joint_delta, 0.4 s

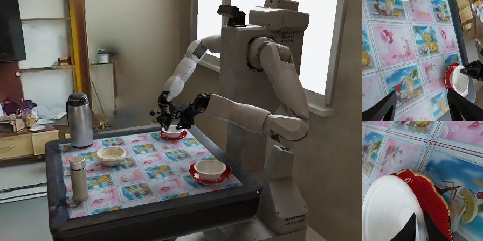R joints -8 -82 53 106 -85 -22 25, 375 -320 44, 22 71 -67, 40 -69 -60, 9. L joints 18 56 -41 -131 117 29 -42, 431 63 226, 39 -64 -66, -22 -77 61, 58. Camera 999 1707 874, -32 -88 -34, -94 34 0

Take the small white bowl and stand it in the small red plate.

R501505501495504500501499 L500500500500500500500501
